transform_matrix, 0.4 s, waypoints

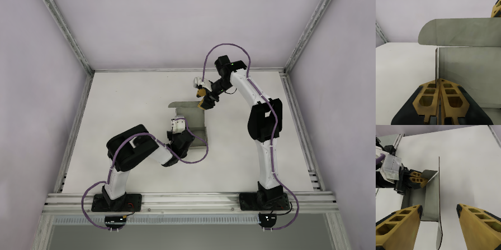R 418 -45 161, -11 71 -70, 99 3 -12, 60. L 352 59 77, 96 10 -25, 9 -100 -3, 1. Camera -157 11 955, 49 0 -87, -1 -100 0
right matrix: 0.068 0.992 -0.106 0.418 0.705 0.028 0.709 -0.045 0.706 -0.123 -0.697 0.161; gripper: 0.060
left matrix: 0.255 0.091 0.963 0.352 -0.003 -0.995 0.095 0.059 0.967 -0.027 -0.254 0.077; gripper: 0.001

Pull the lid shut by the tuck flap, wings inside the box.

right matrix: 0.046 0.994 -0.094 0.418 0.747 0.028 0.664 -0.033 0.663 -0.101 -0.742 0.134
left matrix: 0.263 0.089 0.961 0.352 -0.012 -0.995 0.096 0.059 0.965 -0.037 -0.261 0.075; gripper: 0.000
